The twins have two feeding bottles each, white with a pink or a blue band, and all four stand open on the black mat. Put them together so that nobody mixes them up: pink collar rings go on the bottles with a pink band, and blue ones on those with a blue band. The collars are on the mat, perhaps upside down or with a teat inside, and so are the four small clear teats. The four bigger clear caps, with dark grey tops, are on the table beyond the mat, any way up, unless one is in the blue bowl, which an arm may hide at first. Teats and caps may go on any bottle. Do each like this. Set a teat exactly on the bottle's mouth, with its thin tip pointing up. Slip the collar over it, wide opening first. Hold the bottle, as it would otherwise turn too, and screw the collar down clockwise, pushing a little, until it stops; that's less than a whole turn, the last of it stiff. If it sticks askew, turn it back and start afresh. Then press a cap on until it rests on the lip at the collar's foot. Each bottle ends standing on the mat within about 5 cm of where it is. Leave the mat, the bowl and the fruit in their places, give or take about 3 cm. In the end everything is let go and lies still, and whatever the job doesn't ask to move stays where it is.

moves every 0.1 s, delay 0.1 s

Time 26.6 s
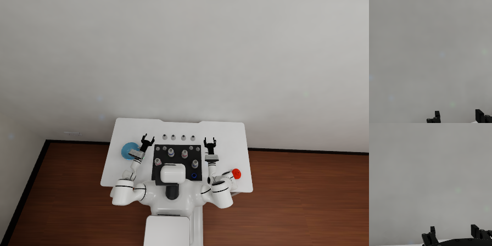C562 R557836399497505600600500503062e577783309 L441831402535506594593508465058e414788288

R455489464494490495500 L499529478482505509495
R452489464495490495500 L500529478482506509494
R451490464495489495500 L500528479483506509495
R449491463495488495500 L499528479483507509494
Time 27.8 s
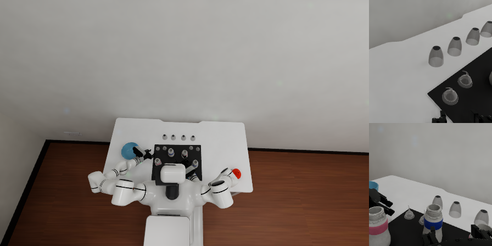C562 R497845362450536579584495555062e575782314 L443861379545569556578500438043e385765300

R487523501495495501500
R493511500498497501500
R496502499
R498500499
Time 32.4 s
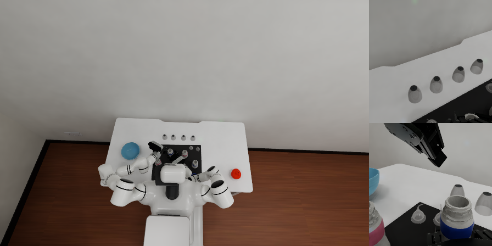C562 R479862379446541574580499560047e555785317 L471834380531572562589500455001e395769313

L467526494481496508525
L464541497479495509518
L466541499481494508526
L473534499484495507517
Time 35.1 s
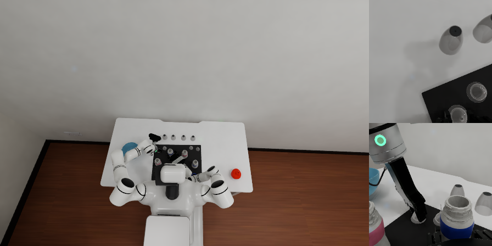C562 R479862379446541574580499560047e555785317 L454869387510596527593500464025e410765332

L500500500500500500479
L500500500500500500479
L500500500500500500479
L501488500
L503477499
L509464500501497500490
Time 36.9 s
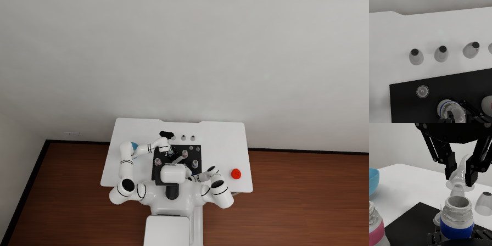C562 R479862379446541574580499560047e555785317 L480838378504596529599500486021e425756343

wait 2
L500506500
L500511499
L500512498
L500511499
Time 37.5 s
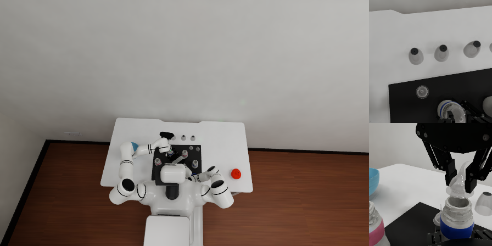C562 R479862379446541574580499560047e555785317 L480840378504596529599500486021e425757342

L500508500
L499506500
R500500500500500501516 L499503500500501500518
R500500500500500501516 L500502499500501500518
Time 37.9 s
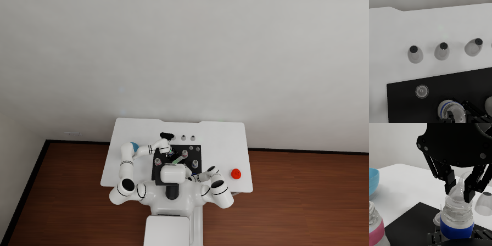C562 R479862379446541574580500559047e555785317 L480843378504596529599500486022e425759342

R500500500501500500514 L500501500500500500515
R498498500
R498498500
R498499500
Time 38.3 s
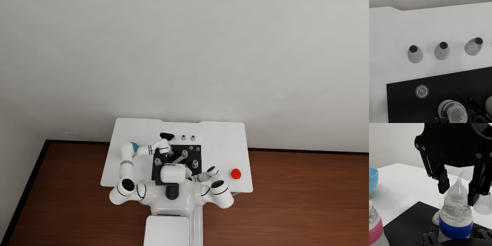C562 R480862379446540574580500559061e555785317 L480843378504596529599500485037e425759341

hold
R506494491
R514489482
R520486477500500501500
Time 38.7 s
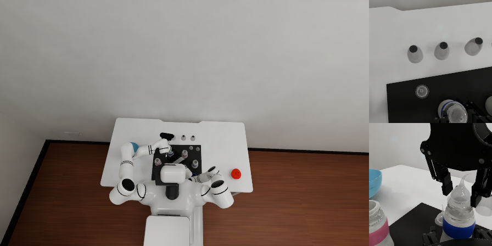C562 R480860376445540573580500560061e557785317 L480843378504596529599500485037e425759341

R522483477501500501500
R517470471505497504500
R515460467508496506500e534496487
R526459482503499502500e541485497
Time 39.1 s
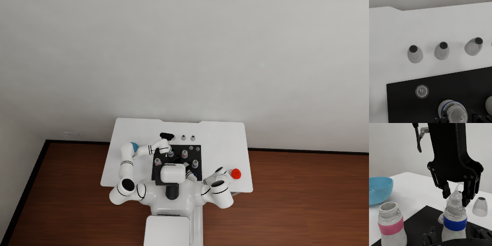C562 R485850364441534573578500563061e569783316 L480844378504596529599500485037e425759341

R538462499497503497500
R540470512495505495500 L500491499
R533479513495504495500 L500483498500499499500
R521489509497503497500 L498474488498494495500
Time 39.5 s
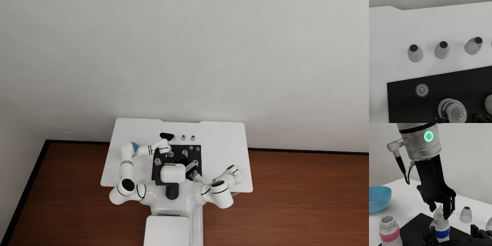C562 R497835362443538573579500561061e583775317 L480842377504596529599500486037e424759341

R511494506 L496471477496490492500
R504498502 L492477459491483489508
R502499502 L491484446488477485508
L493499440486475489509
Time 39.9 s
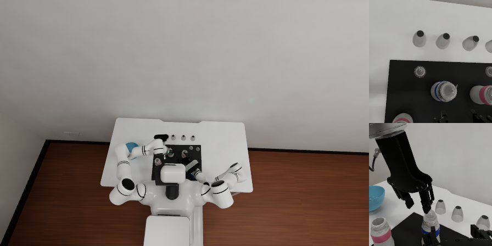C562 R501833364445540574580500560061e587771318 L479832365513597521599485507042e418759339

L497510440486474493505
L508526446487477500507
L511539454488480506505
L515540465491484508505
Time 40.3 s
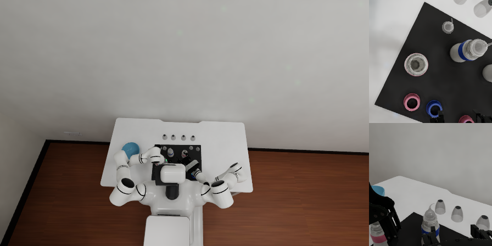C562 R501833364445540574580500559061e587771318 L478838342512599508588485546051e417769332

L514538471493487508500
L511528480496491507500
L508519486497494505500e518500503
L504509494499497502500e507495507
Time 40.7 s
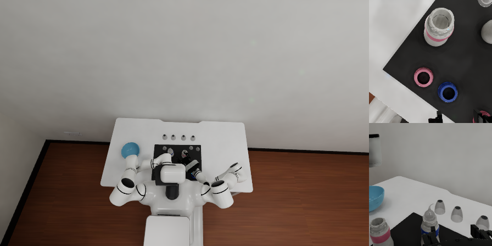C562 R501833364446540574580500559061e587771318 L483852332501600500578499562054e430776328

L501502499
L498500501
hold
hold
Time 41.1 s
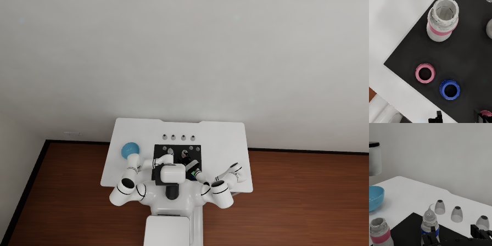C562 R501833364446540574580500559061e587771318 L484854331500600500577500563054e431775329

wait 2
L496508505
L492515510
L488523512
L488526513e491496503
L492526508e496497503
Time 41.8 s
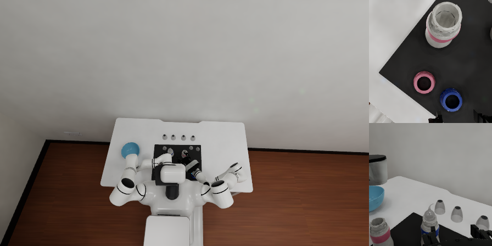C562 R501833364446540574580500559061e587771318 L481860334501600500578500563054e429775329

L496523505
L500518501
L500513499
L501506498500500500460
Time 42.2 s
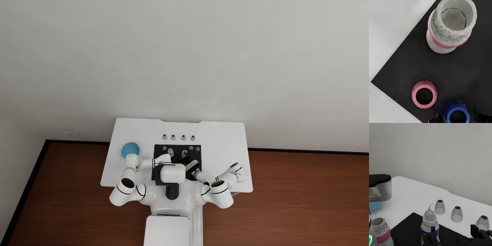C562 R501833364446540574580500559061e587771318 L479869336500600500577500563054e428775329

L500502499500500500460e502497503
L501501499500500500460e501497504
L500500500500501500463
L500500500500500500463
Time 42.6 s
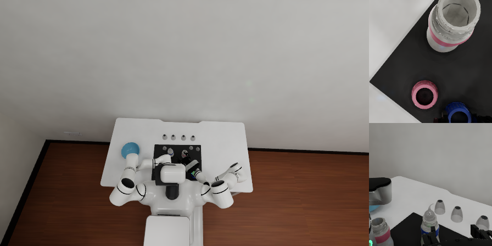C562 R501833364446540574580500559061e587771318 L479870336500600500578500563038e428775329

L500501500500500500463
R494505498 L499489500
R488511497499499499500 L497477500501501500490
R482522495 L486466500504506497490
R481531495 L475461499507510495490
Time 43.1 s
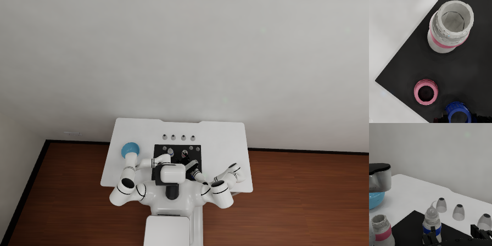C562 R499837364446541573580499560061e584773318 L479863335501600501579498561038e425773330

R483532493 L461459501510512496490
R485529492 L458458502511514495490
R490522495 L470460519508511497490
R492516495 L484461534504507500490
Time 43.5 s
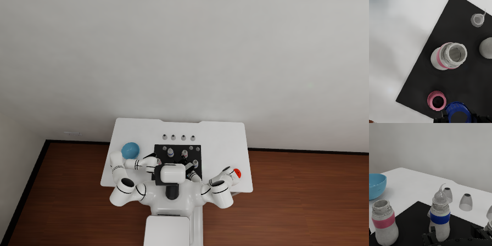C562 R494849363446541573580499560061e577780315 L466847336510599512588485545038e407764331

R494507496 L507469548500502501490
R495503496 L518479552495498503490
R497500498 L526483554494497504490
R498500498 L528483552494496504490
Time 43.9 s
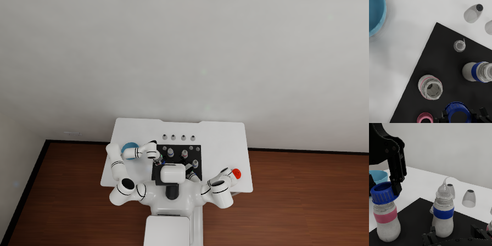C562 R493852363446541573580499560061e574782314 L468836355507599510590489543038e410751340

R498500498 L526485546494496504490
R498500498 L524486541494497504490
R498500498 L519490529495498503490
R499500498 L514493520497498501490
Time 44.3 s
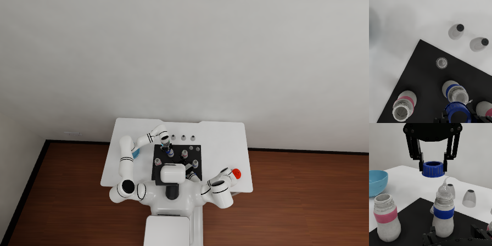C562 R493852363446541573580499560061e574782314 L477830374501600502588498547038e428744348

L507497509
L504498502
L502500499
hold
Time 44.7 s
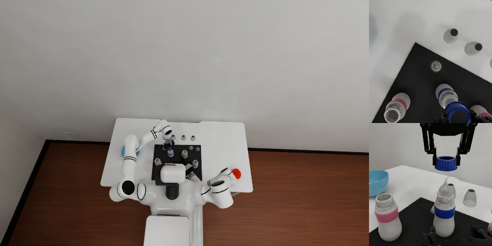C562 R493852362445541573580500560061e574782314 L480829378500600500587500548038e435742349

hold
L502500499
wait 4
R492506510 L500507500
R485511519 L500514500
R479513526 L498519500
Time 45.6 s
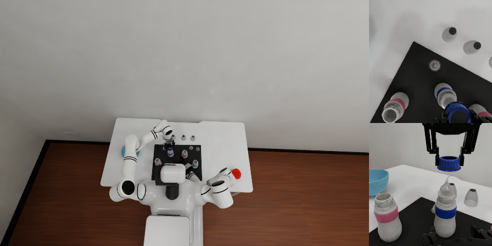C562 R491853364445541573580500560061e572783314 L481830377501600500588499548038e436743349

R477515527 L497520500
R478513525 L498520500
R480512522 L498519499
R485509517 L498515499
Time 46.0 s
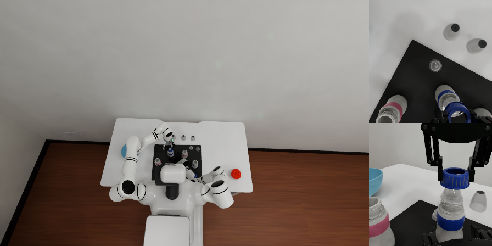C562 R483859375445541573580500560061e562784317 L481838377501600500588499548038e437747348

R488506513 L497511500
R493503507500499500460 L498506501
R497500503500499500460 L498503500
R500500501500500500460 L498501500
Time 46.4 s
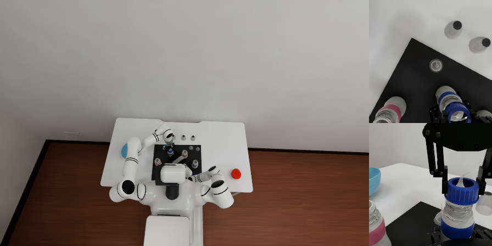C562 R479862379445541572579500561048e556785317 L481841377501600500588499548038e438749347

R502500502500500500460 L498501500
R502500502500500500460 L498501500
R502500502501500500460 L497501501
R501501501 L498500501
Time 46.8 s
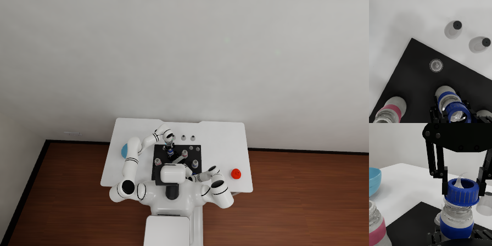C562 R479861379444541572579500561047e556785318 L480841377501600500588500548038e438749347

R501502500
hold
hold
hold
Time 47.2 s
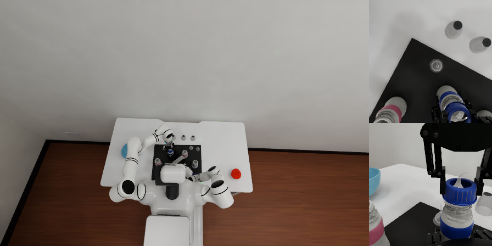C562 R480862379445540573579500561047e556785317 L480841377500600500588500548038e437749347

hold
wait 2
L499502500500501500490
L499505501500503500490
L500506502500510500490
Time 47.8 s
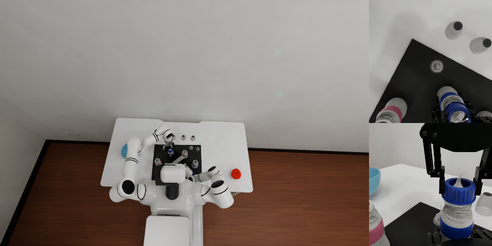C562 R480862379444540573579500561047e556785317 L480842378500600500588500547038e437749347

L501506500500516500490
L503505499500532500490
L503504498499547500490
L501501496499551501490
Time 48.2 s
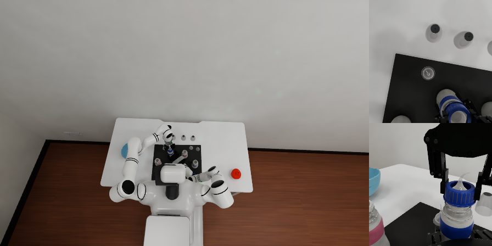C562 R480862379445540573579500561047e556785317 L480843379501600500599499510038e438749347

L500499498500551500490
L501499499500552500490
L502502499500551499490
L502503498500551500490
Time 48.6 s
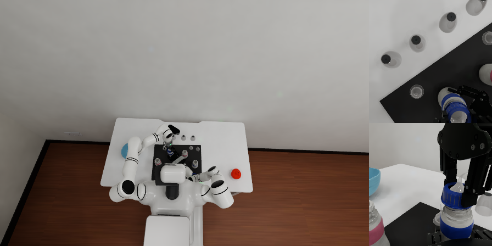C562 R480862379445540573579500561047e556785317 L480844378500600500577500436038e438748347

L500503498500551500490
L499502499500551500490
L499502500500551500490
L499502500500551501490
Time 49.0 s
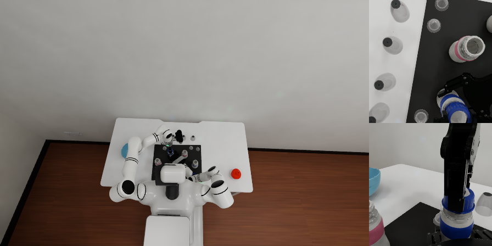C562 R480862379445540573579500561047e556785317 L481844378501600500508500400038e438748347

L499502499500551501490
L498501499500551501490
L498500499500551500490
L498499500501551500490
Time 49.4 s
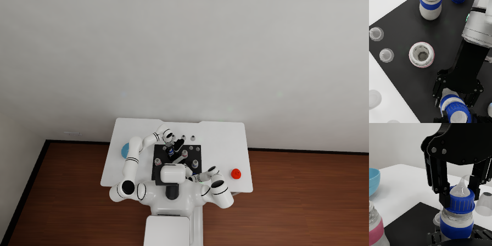C562 R480862379445540573580500561047e556785317 L480845377501600500435500424038e439747348

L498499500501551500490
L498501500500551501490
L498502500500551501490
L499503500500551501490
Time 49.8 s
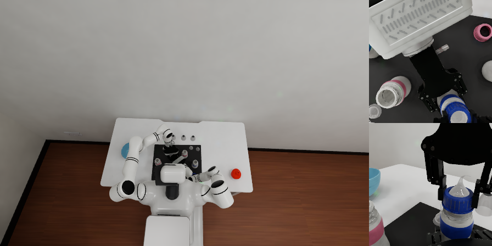C562 R480862379445540573579500561047e556785317 L480845377501600500400501493038e439747348

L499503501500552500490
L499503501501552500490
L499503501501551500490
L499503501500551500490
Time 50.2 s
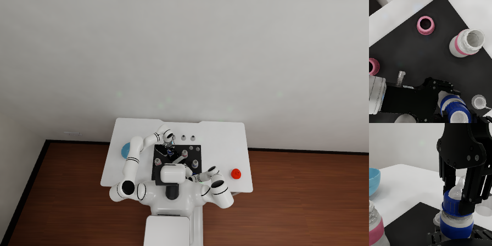C562 R480862379445540573579500561047e556785317 L480846377501600499425501567038e440746348

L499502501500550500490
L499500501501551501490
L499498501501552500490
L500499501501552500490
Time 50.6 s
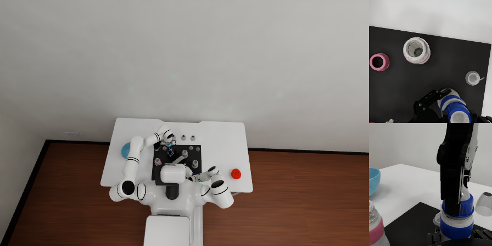C562 R479862379444540573579500561047e556785317 L480846378500600499494501600038e440746348

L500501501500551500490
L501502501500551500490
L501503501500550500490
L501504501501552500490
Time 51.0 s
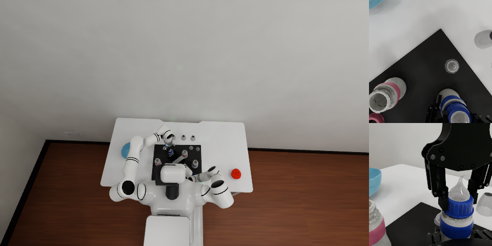C562 R479862379444540573579500561047e556785317 L479846378500600499567501574038e440746348

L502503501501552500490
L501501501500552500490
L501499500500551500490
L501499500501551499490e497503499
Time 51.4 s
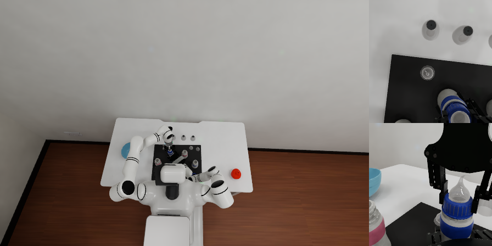C562 R479862379444540573579500561047e556785317 L480847378500600500600500504038e440746348

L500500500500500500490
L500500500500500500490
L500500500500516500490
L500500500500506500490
